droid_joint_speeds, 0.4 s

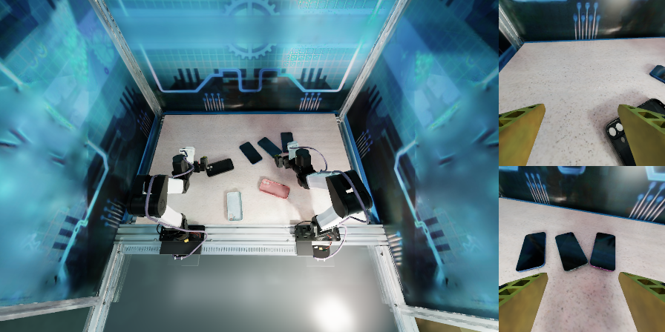R joints 17 88 27 33 0 -2, 381 -191 95, 85 26 -46, 31 -95 3, 93. L joints -1 87 20 40 4 1, 371 287 78, 88 -8 -46, -9 -100 1, 93. Camera -191 -5 972, 50 1 -87, 0 -100 -1

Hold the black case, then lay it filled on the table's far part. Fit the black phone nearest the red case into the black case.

[0.28, 0.13, 0.31, -0.34, 0.02, 0.03, 0.00, 0.16, -0.06, 0.08, -0.31, 0.41, 0.33, 0.00]
